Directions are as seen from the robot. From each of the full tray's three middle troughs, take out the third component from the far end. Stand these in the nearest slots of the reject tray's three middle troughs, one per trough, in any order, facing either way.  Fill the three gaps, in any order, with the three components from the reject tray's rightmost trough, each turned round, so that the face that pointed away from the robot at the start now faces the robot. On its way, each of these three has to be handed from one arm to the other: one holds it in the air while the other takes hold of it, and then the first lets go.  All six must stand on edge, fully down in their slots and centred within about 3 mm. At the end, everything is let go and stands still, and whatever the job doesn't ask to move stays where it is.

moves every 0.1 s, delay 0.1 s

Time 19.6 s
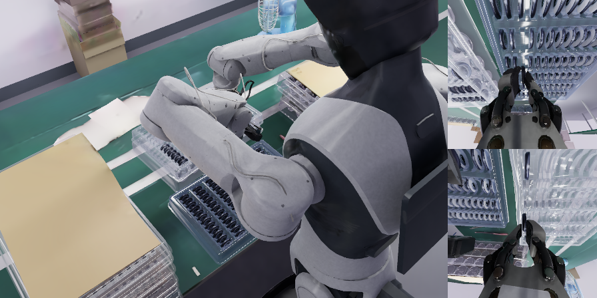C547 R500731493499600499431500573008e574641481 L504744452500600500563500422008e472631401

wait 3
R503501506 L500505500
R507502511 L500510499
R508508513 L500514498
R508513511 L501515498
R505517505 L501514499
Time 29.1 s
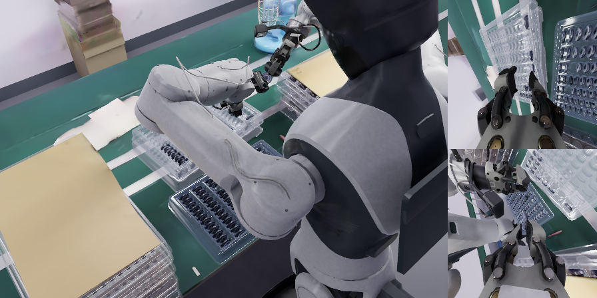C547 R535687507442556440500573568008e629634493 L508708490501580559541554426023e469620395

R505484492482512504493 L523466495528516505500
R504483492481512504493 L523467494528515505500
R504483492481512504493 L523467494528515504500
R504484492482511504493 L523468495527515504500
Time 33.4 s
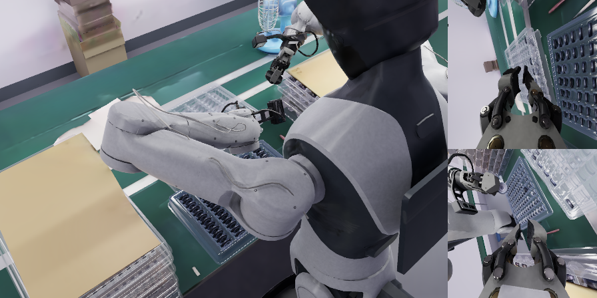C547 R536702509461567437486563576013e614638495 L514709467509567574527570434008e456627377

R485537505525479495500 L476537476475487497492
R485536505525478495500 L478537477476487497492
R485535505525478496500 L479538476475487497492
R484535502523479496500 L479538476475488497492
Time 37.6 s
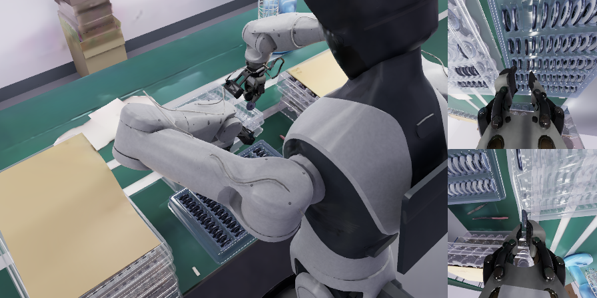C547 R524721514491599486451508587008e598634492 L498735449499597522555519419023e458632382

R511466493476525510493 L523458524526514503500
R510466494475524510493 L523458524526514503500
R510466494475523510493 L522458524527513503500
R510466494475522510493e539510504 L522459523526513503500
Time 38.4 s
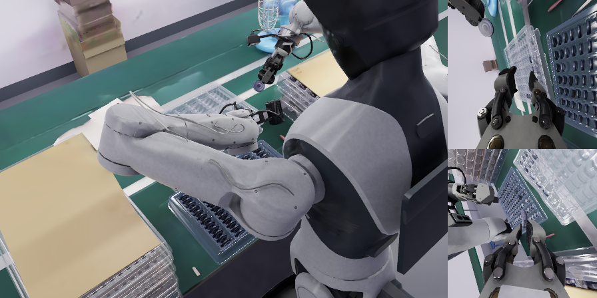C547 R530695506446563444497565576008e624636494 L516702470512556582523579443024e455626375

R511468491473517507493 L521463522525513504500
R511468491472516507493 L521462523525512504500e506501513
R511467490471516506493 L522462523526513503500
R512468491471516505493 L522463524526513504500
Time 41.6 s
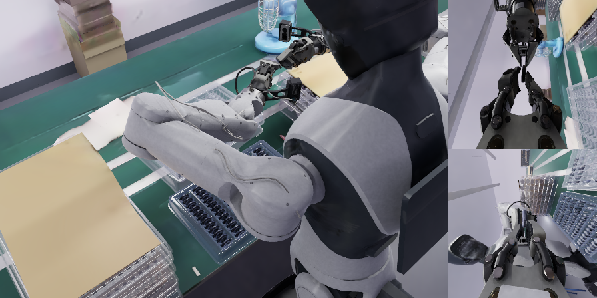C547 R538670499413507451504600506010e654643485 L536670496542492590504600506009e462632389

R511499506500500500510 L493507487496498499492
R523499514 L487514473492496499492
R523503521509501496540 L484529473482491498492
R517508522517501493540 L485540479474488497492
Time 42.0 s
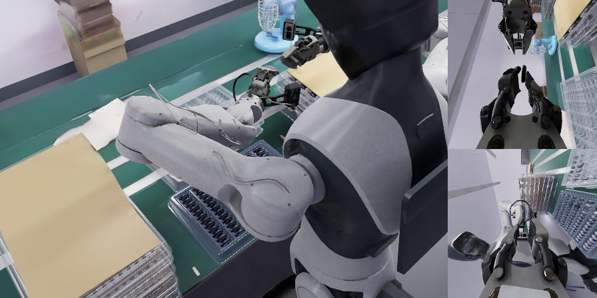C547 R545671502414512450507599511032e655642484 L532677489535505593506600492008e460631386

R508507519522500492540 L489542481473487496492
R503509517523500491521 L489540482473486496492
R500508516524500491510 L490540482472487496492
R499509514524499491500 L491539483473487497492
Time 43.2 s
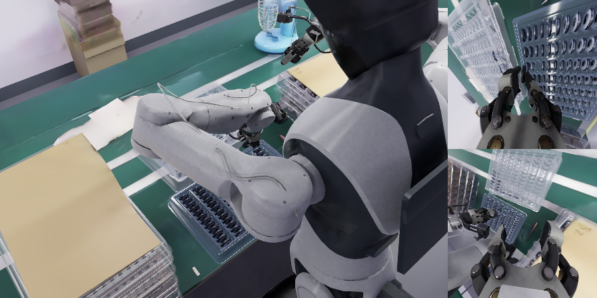C547 R548686522438578502537528588073e656636483 L518731465499595531550527418008e467638396

R499510509522499491500e498503502 L490540485474487497492
R498511506518499493500 L490536487477487497492
R499507502510499496500 L495521493487492499492
R500504499 L497508498496497500492
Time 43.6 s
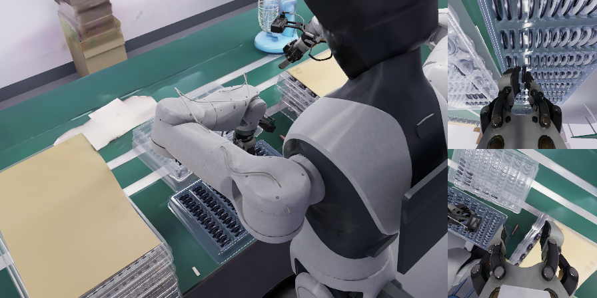C547 R547689525446581521538501592073e655636483 L515743460500600501563501422008e473645401

hold
hold
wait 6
L500506501
L500513502
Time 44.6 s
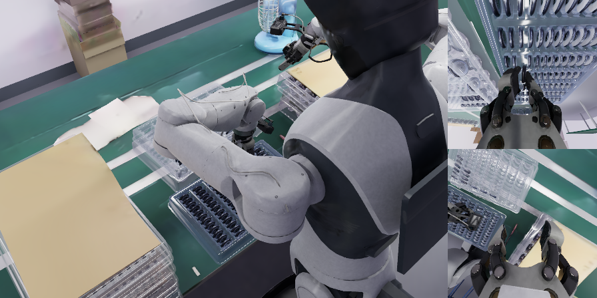C547 R547690525446581522538500593073e655636483 L514745460501600500564499423008e474647402

L501516501
L502516499
L501514499
L501513499
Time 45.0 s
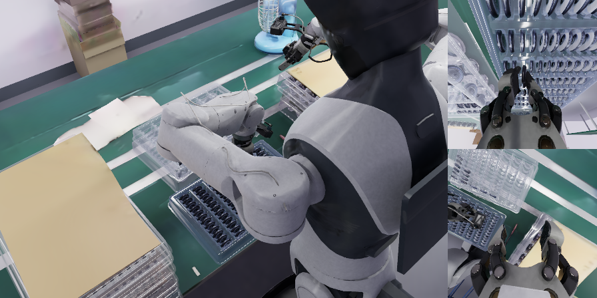C547 R547690525446581522538500593073e655636483 L514750460501600500564499423008e475650403

L501511500
L502509500
L501507500
L501505500
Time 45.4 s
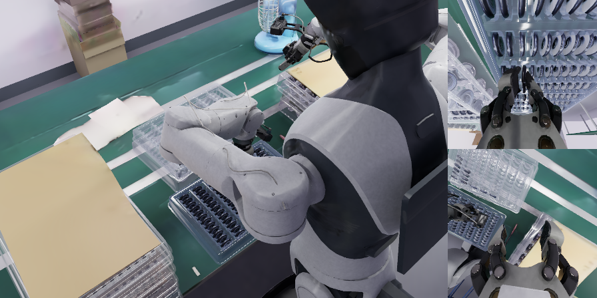C547 R547690525446581522538500593073e655636483 L514755460501600499564499423008e476652403

L501503500501501500514
hold
L500490499
L499480500500500501493
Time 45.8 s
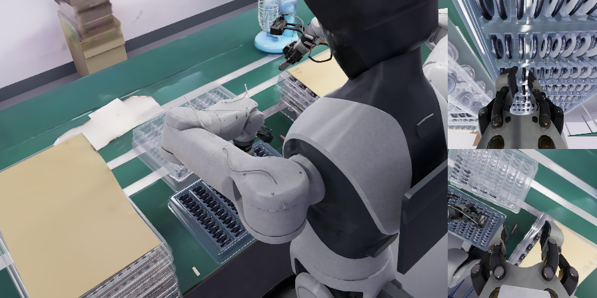C547 R547690525446581522538500593073e655636483 L515755460501600500563499423020e476652403

L497468503501500500506
L496462503503501500508
L480453505510501499508
L467448506517501497500
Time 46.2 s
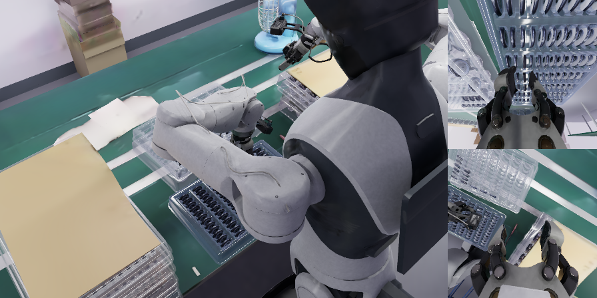C547 R547690525446581522538500593073e655636483 L512740461502600506562503422025e469644397

L460452507518500497500
L466458505516501497500
L482476502509501499500
L494491500
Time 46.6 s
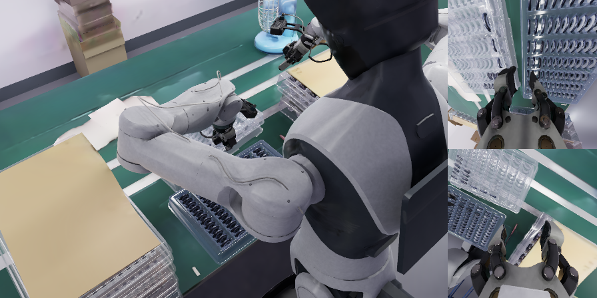C547 R547690525446581522538500593073e655636483 L498724463506596526563517424026e458636384

L502499500
hold
hold
hold
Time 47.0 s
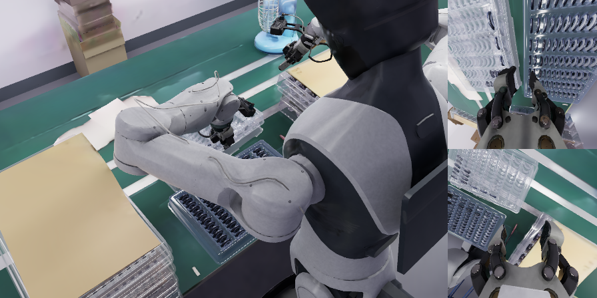C547 R547690525446581522538500593073e655636483 L499724463506596526562517424026e458635383

hold
hold
hold
hold
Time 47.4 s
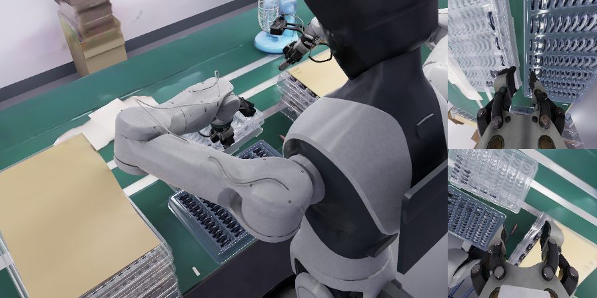C547 R547690525446581522538500593073e655636483 L499724463506596526562517424026e458635383

hold
hold
hold
hold
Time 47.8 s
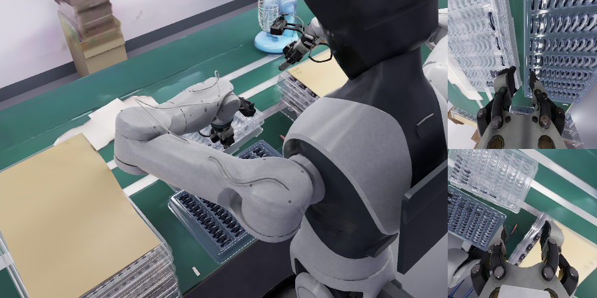C547 R547690525446581522538500593073e655636483 L499724463505596527562517424026e458635383

hold
hold
hold
hold
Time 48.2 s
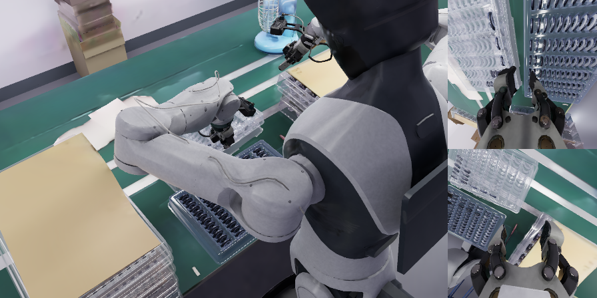C547 R547690525446581522538500593073e655636483 L499724463505596527562517424026e458635383

done
